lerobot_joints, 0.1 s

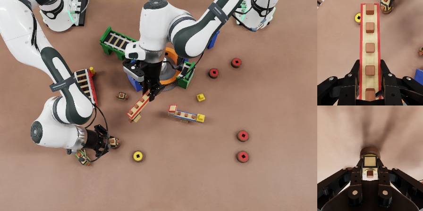R joints 15 51 4 -81 37 132 74, 675 -201 43, -6 50 -87, -99 -14 -1, 32. L joints -37 30 -17 -96 40 141 -31, 525 -29 221, 45 -10 -89, -67 -70 -26, 32. Camera 859 22 1059, -33 -1 -94, 0 100 -1
{"right_j1.pos": 14.7, "right_j2.pos": 50.8, "right_j3.pos": 4.3, "right_j4.pos": -81.4, "right_j5.pos": 36.6, "right_j6.pos": 131.9, "right_j7.pos": 74.4, "right_grip.pos": 36, "left_j1.pos": -36.8, "left_j2.pos": 30.0, "left_j3.pos": -16.6, "left_j4.pos": -96.0, "left_j5.pos": 40.1, "left_j6.pos": 141.0, "left_j7.pos": -30.7, "left_grip.pos": 37}

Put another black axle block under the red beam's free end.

{"right_j1.pos": 14.7, "right_j2.pos": 50.3, "right_j3.pos": 4.3, "right_j4.pos": -82.1, "right_j5.pos": 36.6, "right_j6.pos": 131.8, "right_j7.pos": 74.3, "right_grip.pos": 0, "left_j1.pos": -36.8, "left_j2.pos": 30.0, "left_j3.pos": -16.6, "left_j4.pos": -96.0, "left_j5.pos": 40.1, "left_j6.pos": 141.0, "left_j7.pos": -30.7, "left_grip.pos": 0}
